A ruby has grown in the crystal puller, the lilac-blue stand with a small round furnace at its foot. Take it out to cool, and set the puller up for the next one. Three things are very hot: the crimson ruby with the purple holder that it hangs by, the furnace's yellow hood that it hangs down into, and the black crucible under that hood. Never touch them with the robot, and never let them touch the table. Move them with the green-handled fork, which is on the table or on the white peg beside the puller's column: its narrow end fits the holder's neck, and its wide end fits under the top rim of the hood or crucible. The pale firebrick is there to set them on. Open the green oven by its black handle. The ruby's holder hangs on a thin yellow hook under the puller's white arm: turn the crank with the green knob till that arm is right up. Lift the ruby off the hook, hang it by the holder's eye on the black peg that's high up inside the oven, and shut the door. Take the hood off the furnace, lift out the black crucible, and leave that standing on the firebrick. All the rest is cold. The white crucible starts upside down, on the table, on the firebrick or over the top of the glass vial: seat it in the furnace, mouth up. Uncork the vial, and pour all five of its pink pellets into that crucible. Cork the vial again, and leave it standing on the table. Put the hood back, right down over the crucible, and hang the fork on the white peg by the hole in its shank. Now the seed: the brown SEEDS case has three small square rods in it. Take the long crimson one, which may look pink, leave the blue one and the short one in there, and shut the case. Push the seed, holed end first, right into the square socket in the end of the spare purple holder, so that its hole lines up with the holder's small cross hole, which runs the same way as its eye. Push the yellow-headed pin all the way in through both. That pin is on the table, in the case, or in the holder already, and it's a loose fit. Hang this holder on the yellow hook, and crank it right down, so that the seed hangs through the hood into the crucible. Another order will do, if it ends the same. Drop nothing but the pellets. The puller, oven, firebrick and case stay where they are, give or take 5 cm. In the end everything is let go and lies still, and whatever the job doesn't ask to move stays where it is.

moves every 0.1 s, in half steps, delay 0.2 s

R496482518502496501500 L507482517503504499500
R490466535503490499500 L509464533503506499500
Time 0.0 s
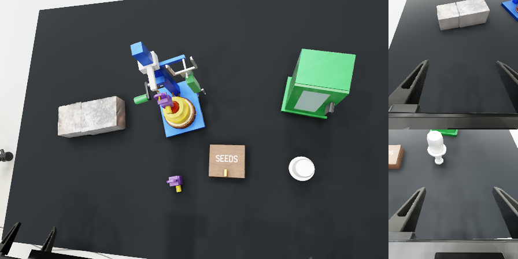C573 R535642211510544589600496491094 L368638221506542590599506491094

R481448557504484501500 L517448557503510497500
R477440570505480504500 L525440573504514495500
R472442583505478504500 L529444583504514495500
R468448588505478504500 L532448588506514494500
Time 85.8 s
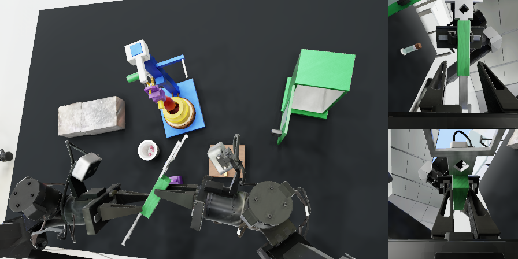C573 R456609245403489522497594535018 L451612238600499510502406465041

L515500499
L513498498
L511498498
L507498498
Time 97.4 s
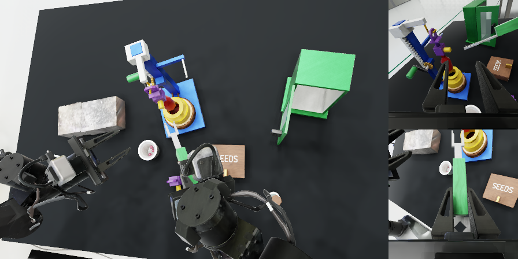C573 R467621254451564559587540530018 L434619269585513551546527416036

R498512529539492476490
R497510526528494480490
R496508524523496485490
R496506518514498490490
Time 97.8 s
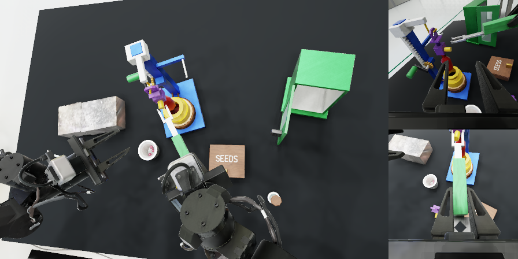C573 R466622261456552574588510546018 L434620269585513551547527416036

R497506509506500496490
R499504504
hold
hold
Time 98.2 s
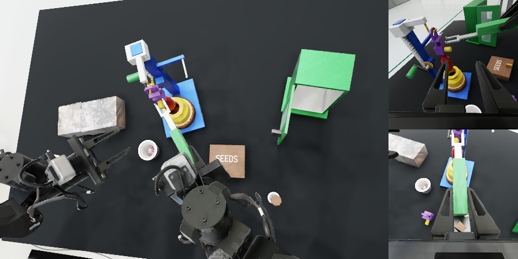C573 R465623264457547577588501548018 L434620269585513551547527416036

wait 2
R497500509
R491498518
R488500521
R486500521
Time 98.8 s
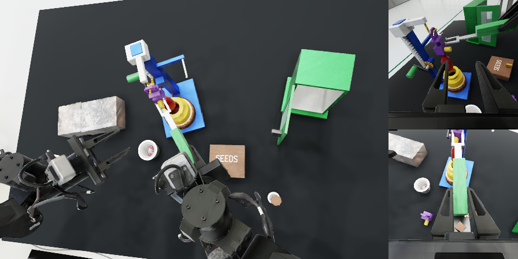C573 R465623264458548577588500548018 L434620269585513551547527416036

R489500519
R489500519
R489498519
R489500519
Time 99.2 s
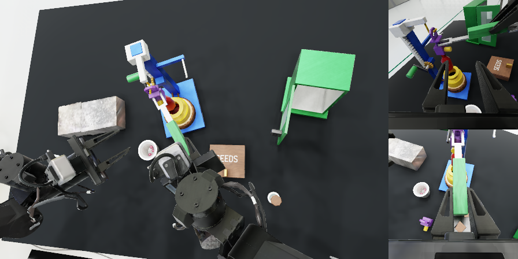C573 R463623268458548577588500548018 L434620269585513551547527416036

R490500516
R493500514
R495492509
R497488503502500501490
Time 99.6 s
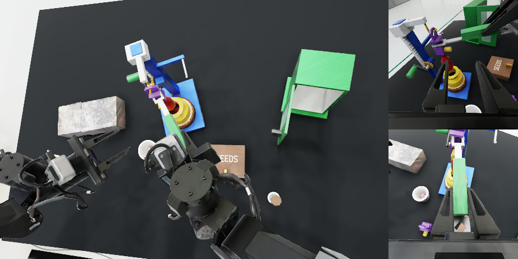C573 R461623272458548577588500548018 L434620269585513551547527416036

R497482501
R498478499
R498478499
R498478499
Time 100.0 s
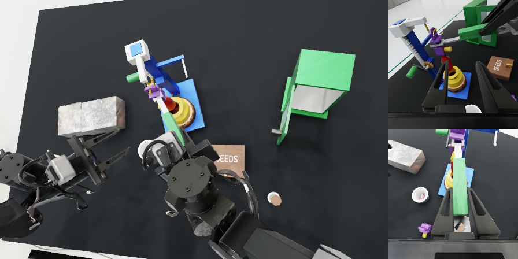C573 R461622272459548577588499548018 L434620269585513551547527416036

R498484499
R498488499
R498488499
R498490499
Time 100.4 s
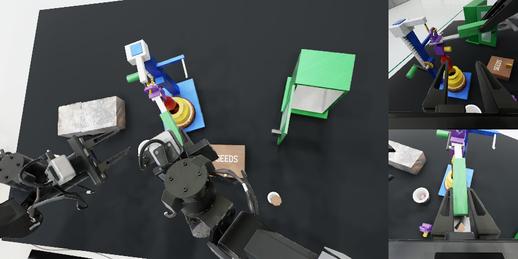C573 R461621272459548577588499548018 L434620269585513551547527416036

R498490499
R498490499
R500490500
R500490500
R501492503
R499496502
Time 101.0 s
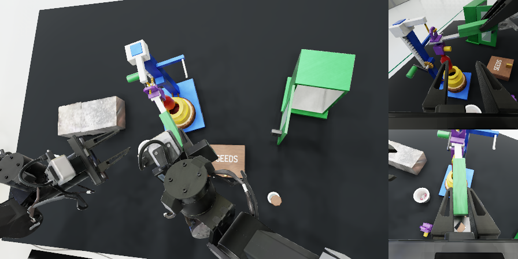C573 R460620272458548577588499548018 L434620269585513551547527416036

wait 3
R501500496
R503500492
R502498488
R503496486
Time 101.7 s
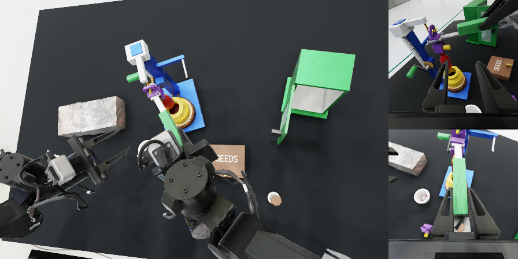C573 R460620272458548577588499548018 L434620269585513551547527416036

R503494480
R504494476
R505500468
R509504463
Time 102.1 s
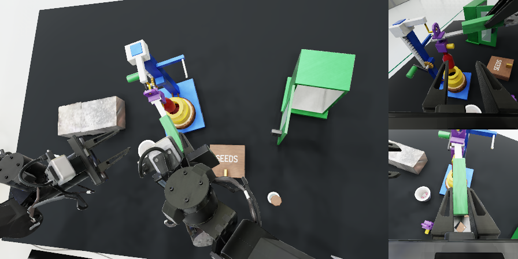C573 R461619269458548578588499548018 L434620269585513551547527416036

R522510457500494500490
R535514455500490500490
R554512458500490500490
R566512464500488500490
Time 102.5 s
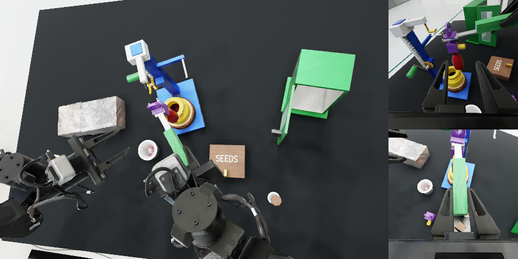C573 R464620262457548576587499550018 L434620269585513551547527416036

R554508479500492500490
R557508478501494498490
R561512471501490498490
R556512476498492499490
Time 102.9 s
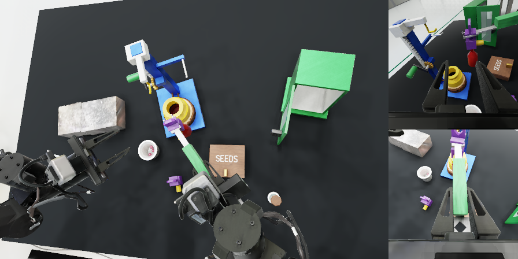C573 R473622255450547573582499557018 L434620269585513551547527416036

R559510479500494500490
R563510474500492500490
R557512478501496498490
R559512479501496498490
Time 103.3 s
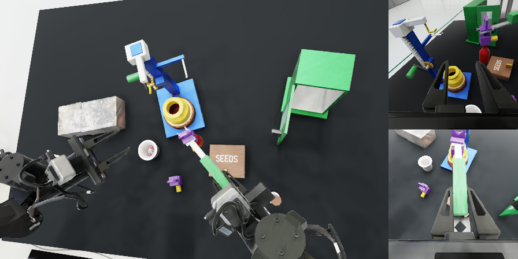C573 R483624250444547568577500564018 L434620269585513551547527416036

R565512474500494500490
R559512483
R561512484501504496490
R564514476
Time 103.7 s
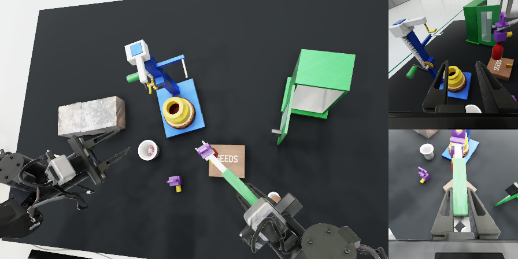C573 R494626245440547564573501568018 L434620269585513551547527416036

R552514485499504497490
R553514487498508495490
R556514482
R574520482499516497490
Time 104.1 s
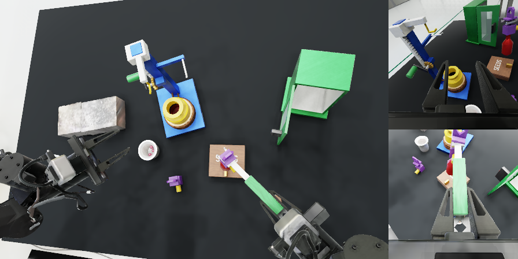C573 R503628241438547563571500570018 L434620269585513551547527416036

R578524484496522499490
R578524486494528498490
R581524489494536498490
R567522492496542501490
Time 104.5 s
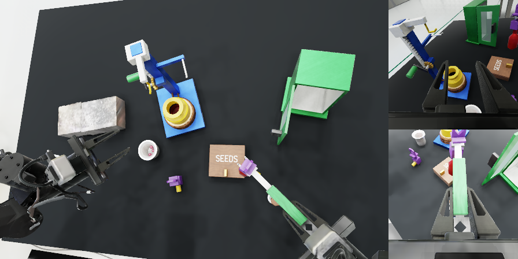C573 R514629237441546566574499567018 L434620269585513551547527416036

R556520497495546502490
R533514502501540498490
R523512508501538498490
R503508510502526501490
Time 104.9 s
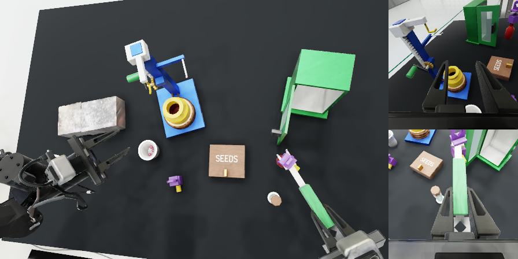C573 R527633237463548580591500542018 L434620269585513551547527416036

R500508513501522503490
R496510518499520502490
R492512523499518504490
R485512535498514506490
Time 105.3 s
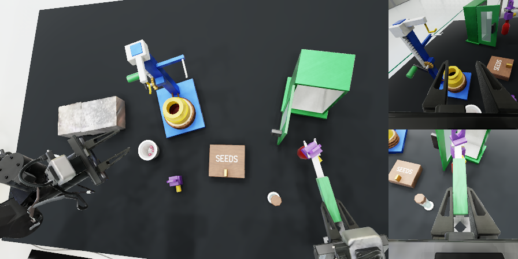C573 R532634240485548587598498518018 L434620269585513551547527416036

R486514546499514504490
R487518555499510504490
R486520561499506504490
R495520554496506501490
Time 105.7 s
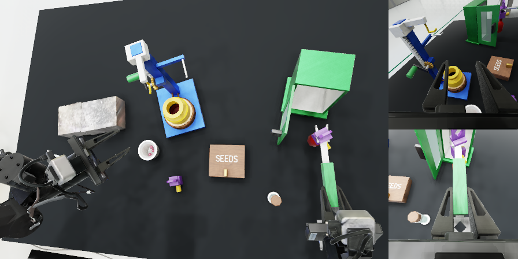C573 R532635247498546589600499503018 L434620269585513551547527416036

R498516546
R500508540
R501504539
R502504524
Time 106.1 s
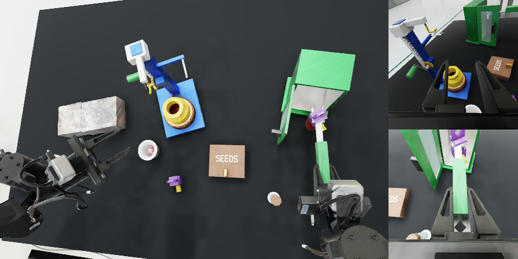C573 R531637257501548588600499500018 L434620269585513551547527416036

R503504520
R503504522
R503504522
R503506514
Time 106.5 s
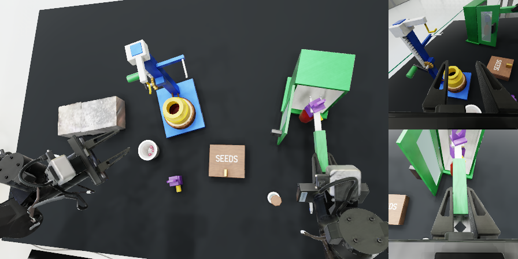C573 R531637262500548588600499500018 L434620269585513551547527416036

R504504512
R503502514
R503502516
R502504513
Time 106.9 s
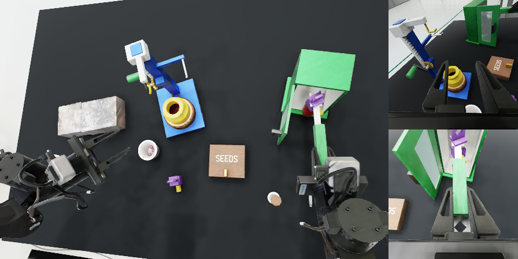C573 R531638265500548588600499500018 L434620269585513551547527416036

R502506511
R503504510
R502504505
R503504503
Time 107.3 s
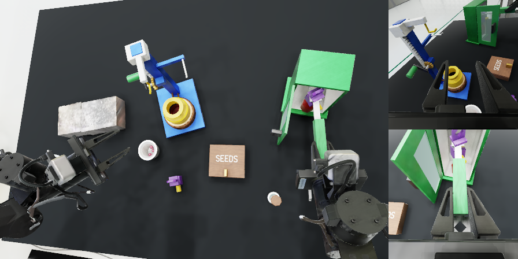C573 R531638267500547588600499500018 L434620269585513551547527416036

R502504501
R502504501
hold
hold
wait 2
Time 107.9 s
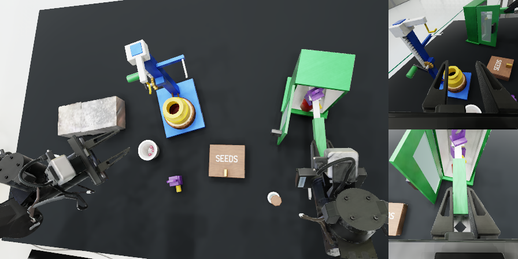C573 R531638268500548588600499500018 L434620269585513551547527416036

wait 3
R496500501500506500490
R489498500500510500490
R476498502499512502490
R473498503499514502490
R471498502499512502490
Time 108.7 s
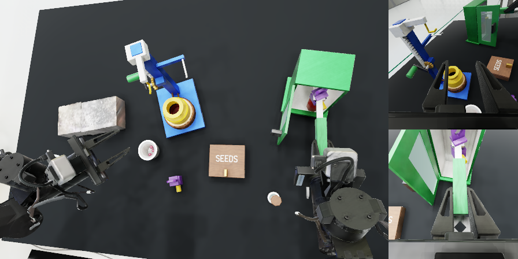C573 R531638268507548588600499492018 L434620269585513551547527416036

R473500503499512502490
R480500503499506502490
R480502503497506501490
R484500503498512499490
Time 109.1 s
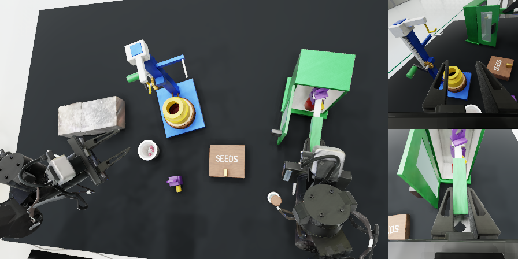C573 R528637269517548586598499481018 L434620269585513551547527416036

R482500502500508500490
R484502503499504502490
R489500502500504500490
R491500501
